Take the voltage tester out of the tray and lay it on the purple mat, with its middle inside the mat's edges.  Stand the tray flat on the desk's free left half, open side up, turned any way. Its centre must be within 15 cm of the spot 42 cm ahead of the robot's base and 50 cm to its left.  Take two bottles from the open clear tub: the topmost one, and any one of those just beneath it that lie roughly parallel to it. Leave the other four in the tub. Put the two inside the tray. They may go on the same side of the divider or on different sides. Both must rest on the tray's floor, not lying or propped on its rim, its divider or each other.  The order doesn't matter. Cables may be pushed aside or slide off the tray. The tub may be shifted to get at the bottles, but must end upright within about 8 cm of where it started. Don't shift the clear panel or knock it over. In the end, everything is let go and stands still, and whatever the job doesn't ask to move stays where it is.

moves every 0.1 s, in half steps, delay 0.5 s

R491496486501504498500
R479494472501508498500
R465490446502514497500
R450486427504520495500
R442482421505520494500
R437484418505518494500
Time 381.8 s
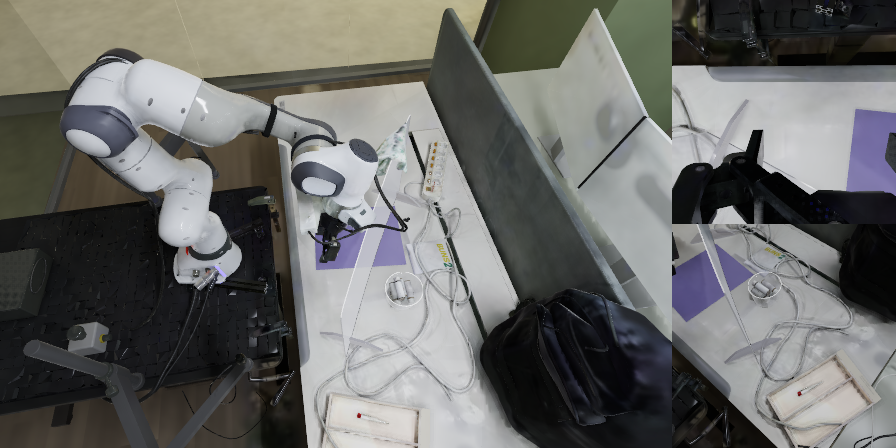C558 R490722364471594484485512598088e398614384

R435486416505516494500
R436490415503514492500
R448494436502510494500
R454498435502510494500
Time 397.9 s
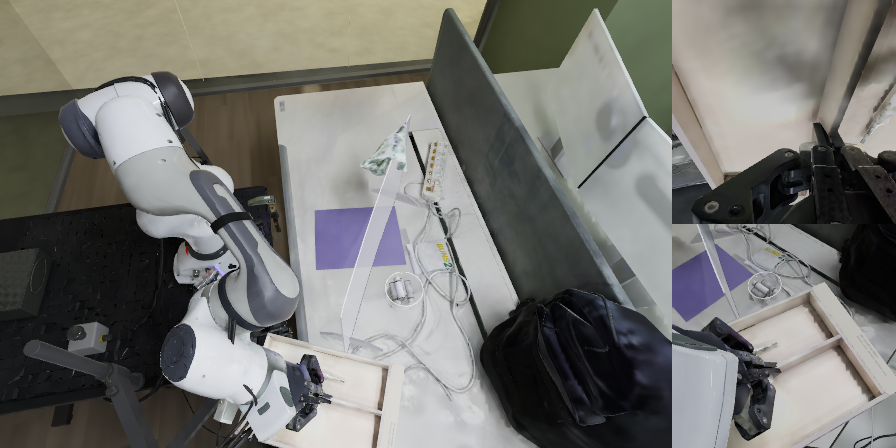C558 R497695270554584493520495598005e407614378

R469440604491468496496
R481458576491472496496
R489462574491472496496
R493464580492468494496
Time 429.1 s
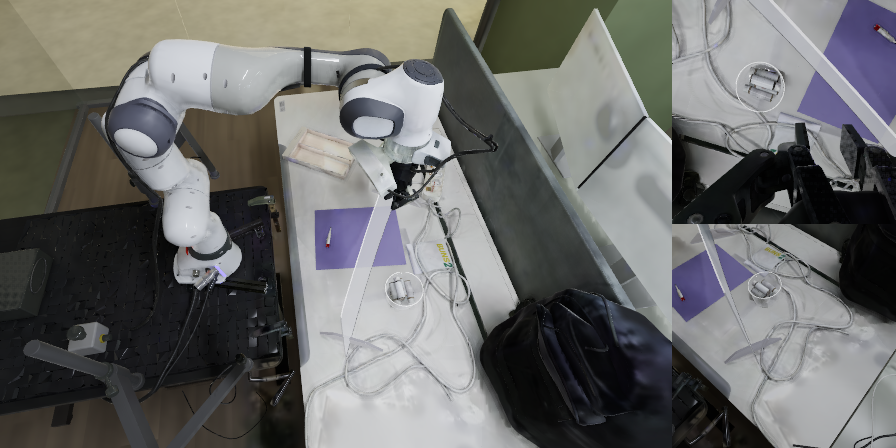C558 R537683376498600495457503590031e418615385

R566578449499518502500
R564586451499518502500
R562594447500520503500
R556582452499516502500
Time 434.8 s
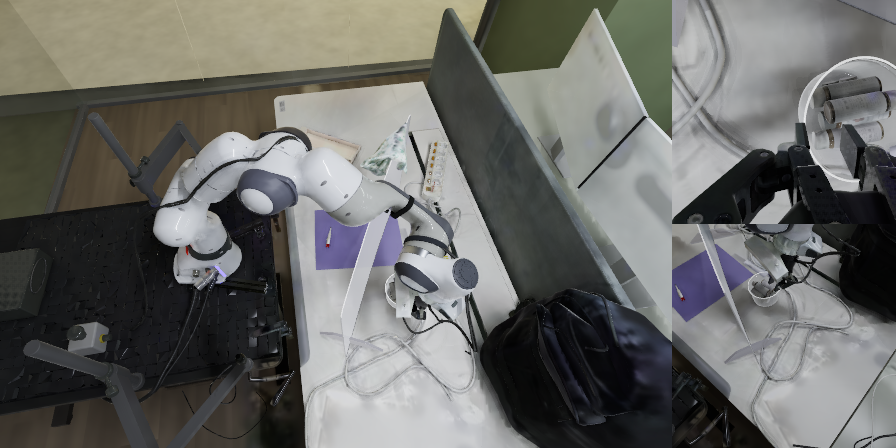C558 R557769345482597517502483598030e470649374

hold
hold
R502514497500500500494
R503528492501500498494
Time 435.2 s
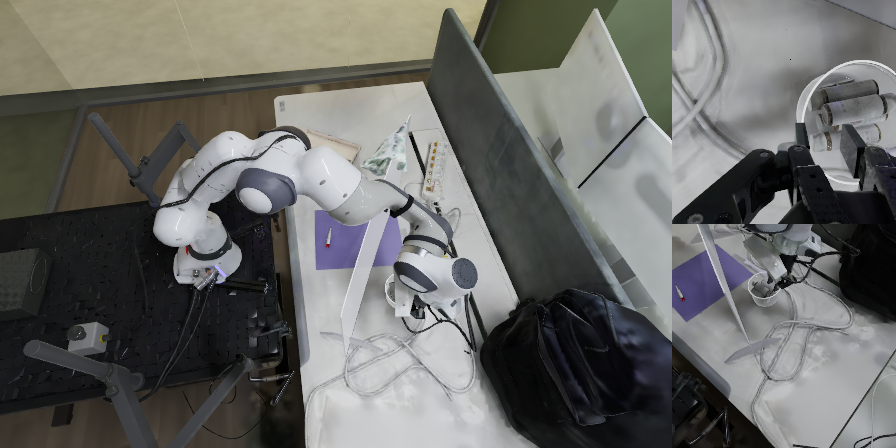C558 R556768345482597518502483598030e469648375

R503544492501500498494
R507556490
R513552490
R516552492
R518548493
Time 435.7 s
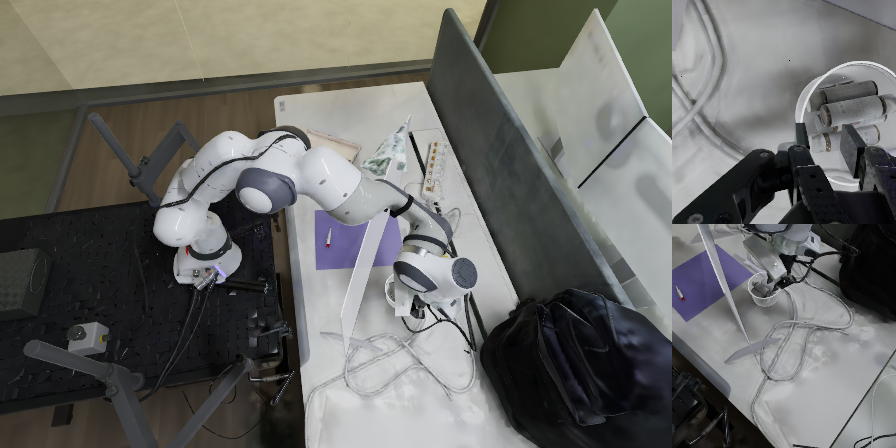C558 R556768346482597518502482598028e470648375

R519538494
R521536496502500494500
R521534498502500494500
R521536498502500494500
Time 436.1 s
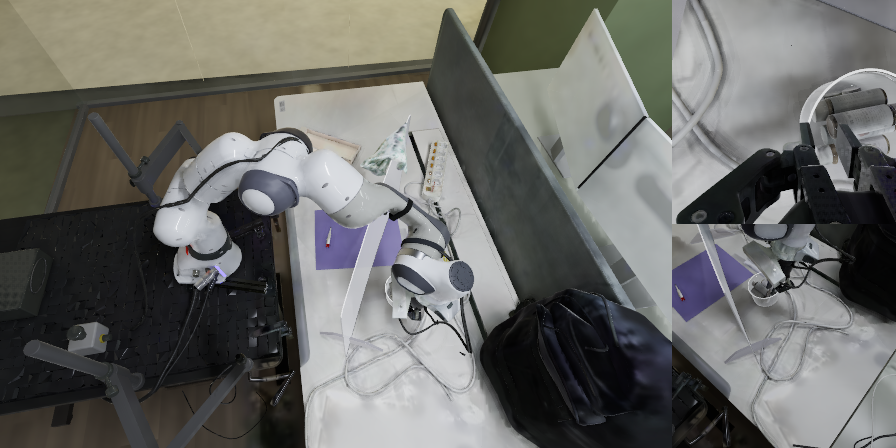C558 R554773345480597517503483598024e470650374

R521532498502500494500
R521534498502500494500
R521534498503500492500
R520534500503500492500
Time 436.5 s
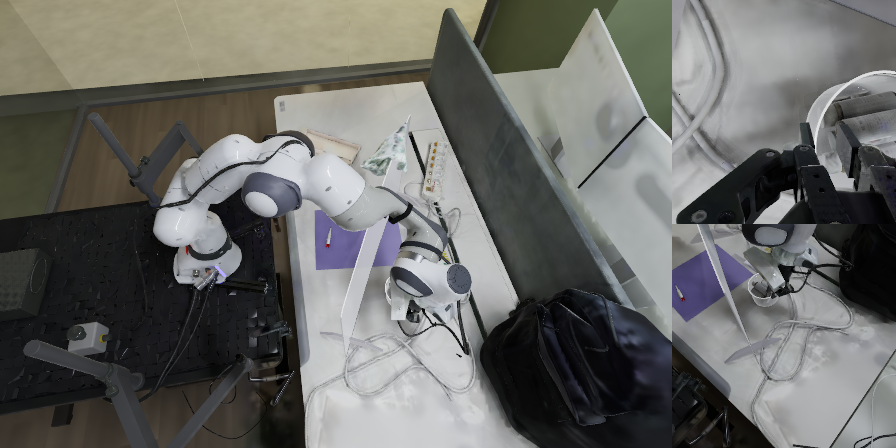C558 R554777345480597517503484599024e472651374

R520530500505500494500
R520526500505500494500
R520522500505500494500
R521518498505500494500
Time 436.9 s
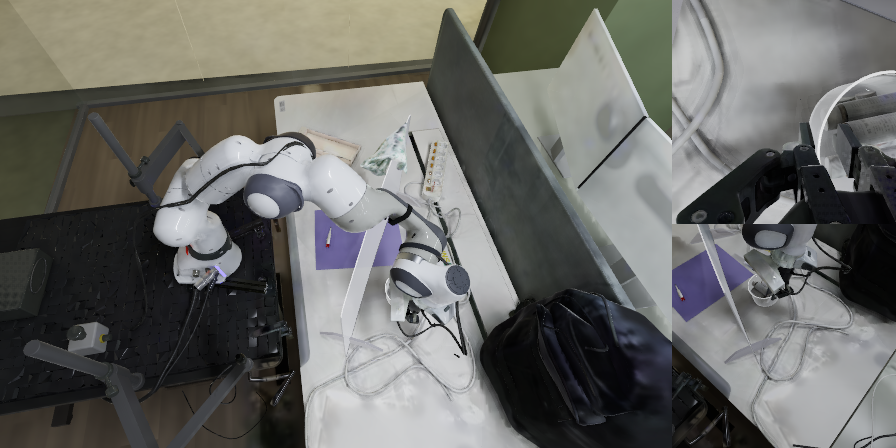C558 R554779345480597516503484599024e472653374

R521518498505500494500
R521518498505500494500
R518516499505500494500
R517512498
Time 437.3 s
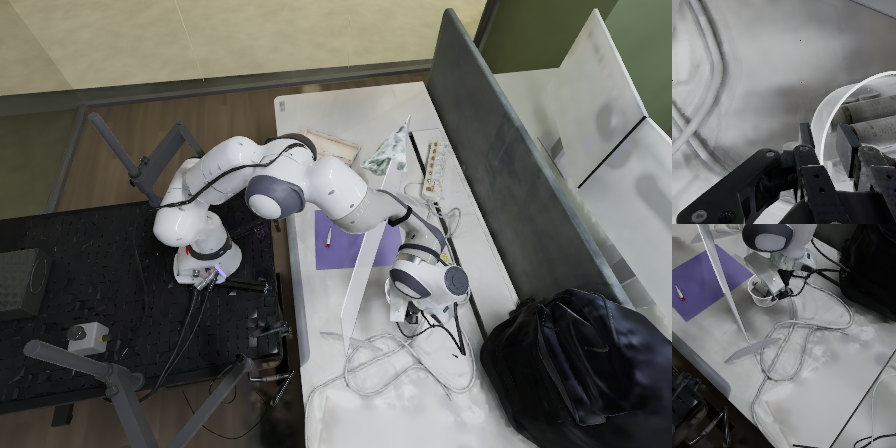C558 R554781345480597516503484599024e473653374

R512506497
R507500498
R503498500
hold
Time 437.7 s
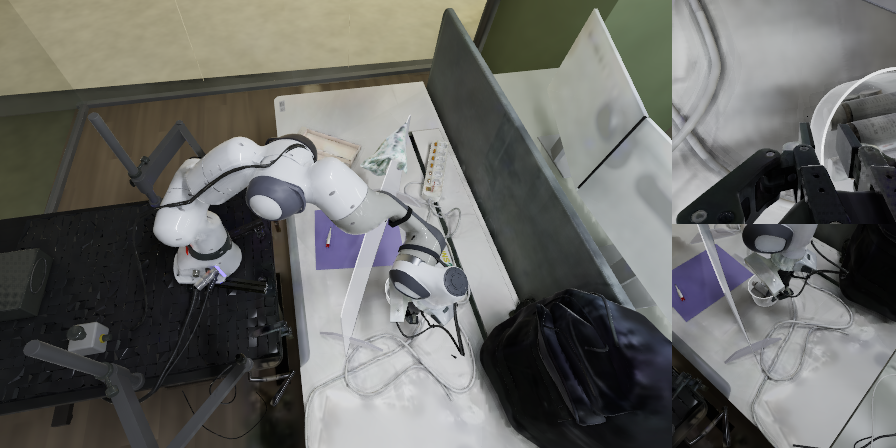C558 R555782345481597517503484599024e473654374

R498498503
R498498503
R496498502
R496498502
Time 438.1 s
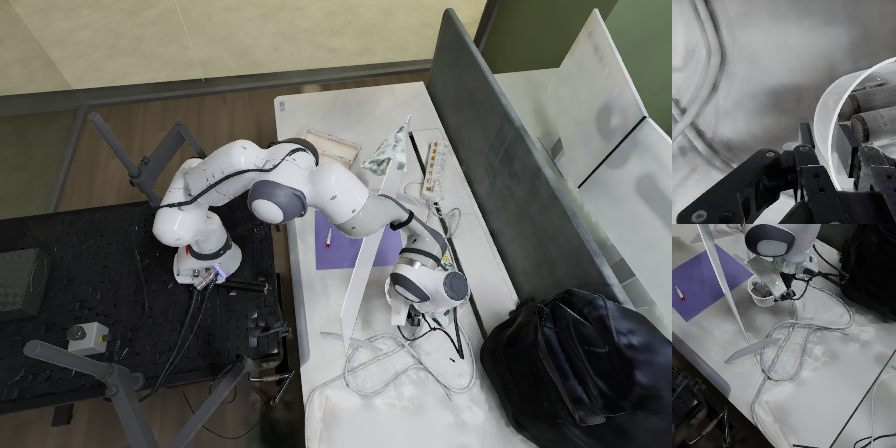C558 R556783344483597518502482598024e474656373

R496498502
R496498502
R496498502
R496498502
R496498502
R496498502
R496498502
R496498502
R496498502
R497498500499500502476
R497498500499500502476
R497498500499500502480
R498498499499500502489
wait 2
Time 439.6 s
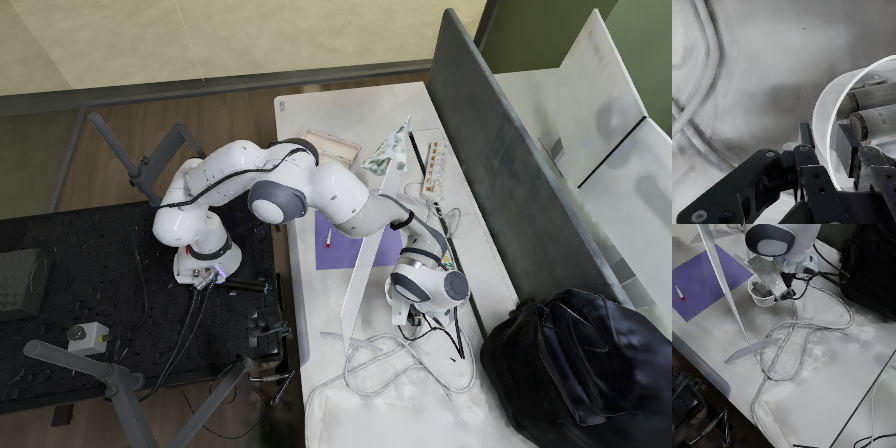C558 R557783345483597518502482598023e474656373

hold
hold
hold
hold
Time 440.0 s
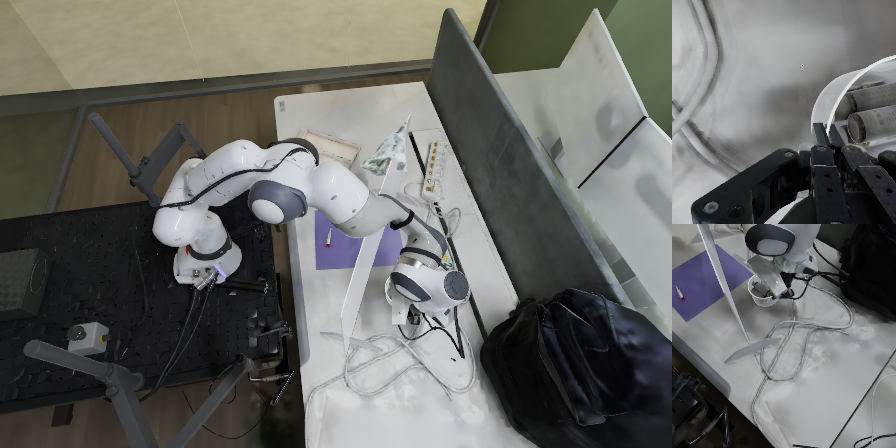C558 R556783345483597518502482598005e474656373

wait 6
R500484497
R501470498
R503442500
R505418504
R507386508
R509366512
R508348516
R510340517
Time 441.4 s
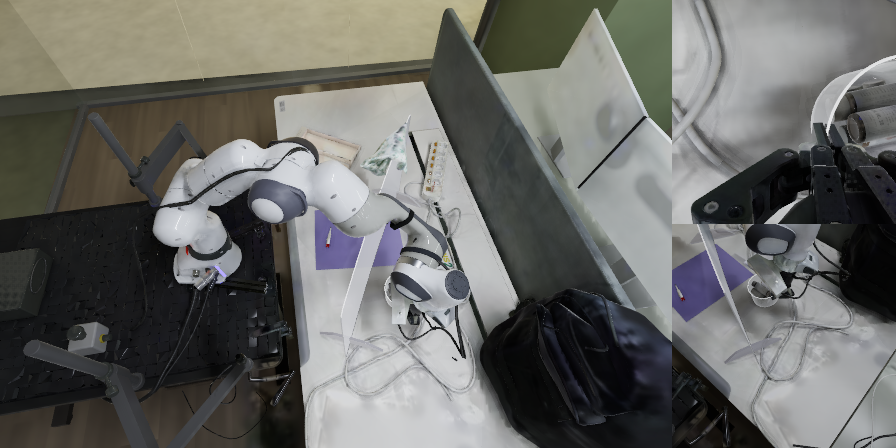C558 R556782344482597517502483598005e473655374

R508336519
R511338518
R511340518
R514342518
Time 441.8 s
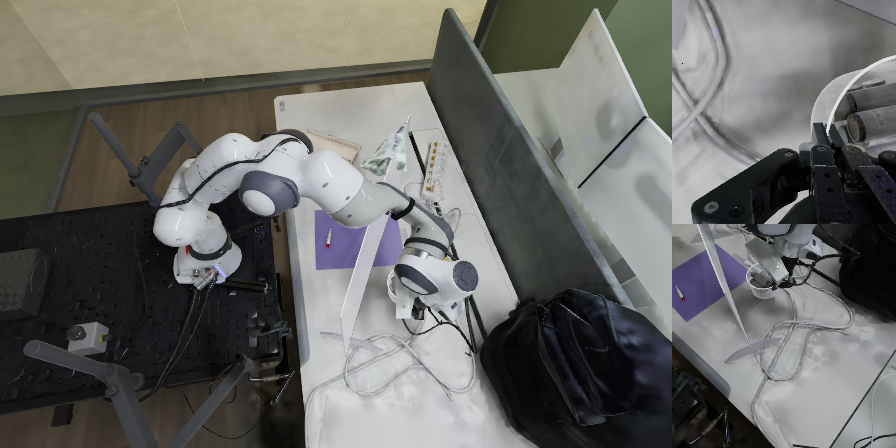C558 R557767345481597517502483598005e470649374

R513344520
R512344524
R508346529
R506346535
